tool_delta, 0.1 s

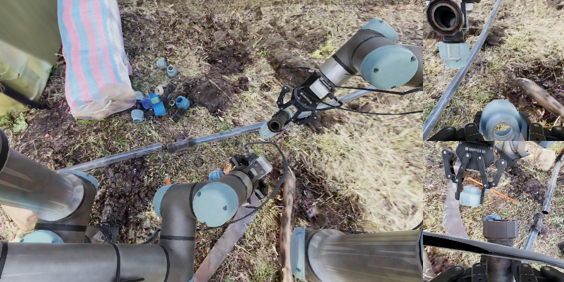R 214 580 340, -55 79 -27, -68 -23 70, 34. L 137 644 195, 44 78 45, 59 13 -80, 52. Camera 872, 0 91 42, 100 0 0

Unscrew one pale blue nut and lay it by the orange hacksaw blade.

R500500500500500500466 L379534514485475541460
